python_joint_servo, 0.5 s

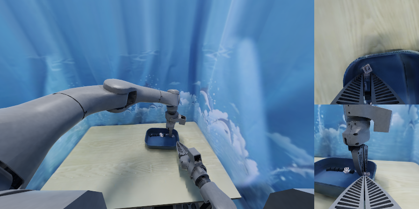R joints -123 -3 -9 -130 -6 -3 4, 270 -110 62, 94 22 -26, 23 -97 0, 0. L joints -16 -1 108 -67 -29 52 -56, 381 -77 19, 6 -3 -100, -98 20 -6, 15. Base. Camera -120 24 602, 86 1 -51, 0 -100 -1
right.servo_j([-2.144, -0.060, -0.149, -2.277, -0.102, -0.049, 0.076])
right.gripper.move(0.000)
left.servo_j([-0.288, -0.014, 1.884, -1.166, -0.512, 0.901, -0.972])
left.gripper.move(0.015)
base.move(0.000, 0.000, 0.000)

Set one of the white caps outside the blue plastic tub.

left.servo_j([-0.342, -0.002, 1.875, -1.200, -0.521, 0.914, -1.021])
left.gripper.move(0.013)
